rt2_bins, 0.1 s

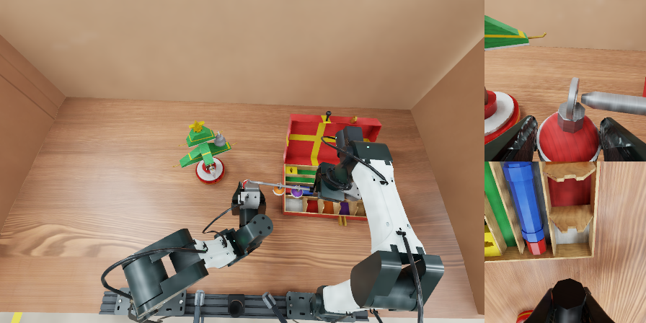R 312 -233 165, 2 22 -97, -99 12 0, 17. L 336 -25 130, 99 4 -17, 4 -100 0, 37. Camera 54 -19 862, 45 2 -89, 3 -100 -1

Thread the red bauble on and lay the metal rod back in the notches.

0 128 128 128 128 128 128 219 127 126 129 128 128 128 160
